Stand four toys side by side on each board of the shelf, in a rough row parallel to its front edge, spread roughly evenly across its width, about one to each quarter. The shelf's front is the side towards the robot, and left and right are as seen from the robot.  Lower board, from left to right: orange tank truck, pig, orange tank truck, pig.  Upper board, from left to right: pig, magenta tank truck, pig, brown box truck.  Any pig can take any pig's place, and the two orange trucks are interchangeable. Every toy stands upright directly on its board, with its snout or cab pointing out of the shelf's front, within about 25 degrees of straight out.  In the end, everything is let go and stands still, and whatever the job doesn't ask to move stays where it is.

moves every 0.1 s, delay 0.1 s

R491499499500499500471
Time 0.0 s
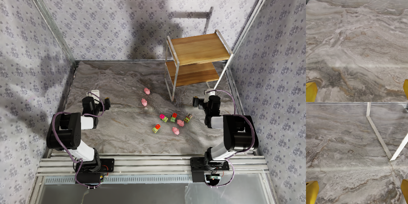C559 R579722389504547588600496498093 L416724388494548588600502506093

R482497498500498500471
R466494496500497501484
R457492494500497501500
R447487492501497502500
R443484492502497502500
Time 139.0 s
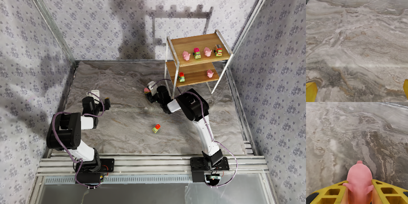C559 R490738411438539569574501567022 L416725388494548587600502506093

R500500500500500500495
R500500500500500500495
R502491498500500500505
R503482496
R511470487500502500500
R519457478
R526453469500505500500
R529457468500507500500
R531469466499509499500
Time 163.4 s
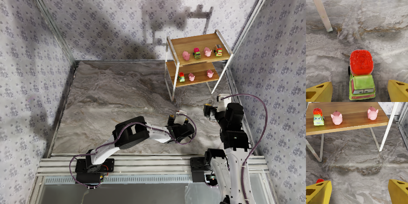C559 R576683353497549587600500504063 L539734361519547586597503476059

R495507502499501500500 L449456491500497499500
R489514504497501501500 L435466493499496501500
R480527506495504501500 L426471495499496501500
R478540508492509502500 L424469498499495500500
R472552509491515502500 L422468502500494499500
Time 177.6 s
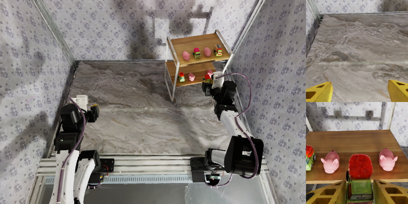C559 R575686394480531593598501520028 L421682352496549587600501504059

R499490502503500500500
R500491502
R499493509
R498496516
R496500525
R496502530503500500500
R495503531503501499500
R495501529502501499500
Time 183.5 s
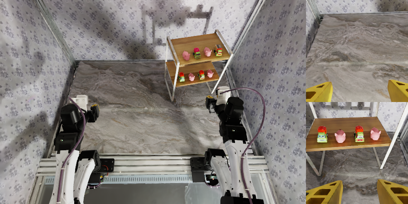C559 R575678361494541591600496509038 L421682352496549587600501504059

R502515477490505504500
R502507486495504503500
R501502492498503503500
R501497495500502503500
R501496496501502503500
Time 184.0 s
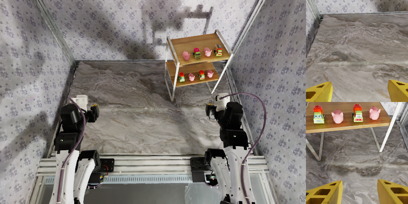C559 R575684355496550587600497506038 L421682352496549587600501504059

R501496496501502503500
R500495496501502503500
R500495496501502503500
R500495496501502503500
R501495496501502503500
R501494497501502503500
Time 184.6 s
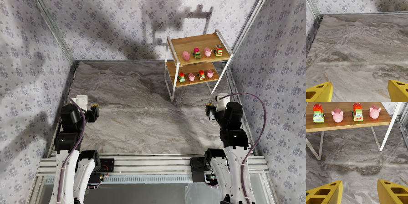C559 R575684354496550586600498506038 L421682352496549587600501504059

R501494497502502503500
R500494497502502503500
R500494497502502503500
R500494497502502503500
R501494497502502503500
R501494497502502503500
R501494497502502503500
R500494497502502503500
R500494497502502503500
R500495497501501503500
R501496498
R500496498
R500495498
R500495498
R500496498
R500496498
R500496498
R500496498
R500496498
R500496498
R500496499
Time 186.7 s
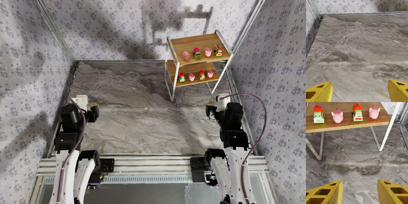C559 R575684354496550586600499505038 L421682352496549587600501504059

R499497499
R498498499
R498499499
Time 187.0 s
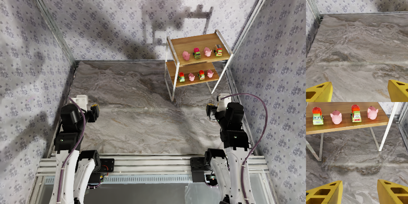C559 R576683354497550587600499504038 L421682352496549587600501504059

done
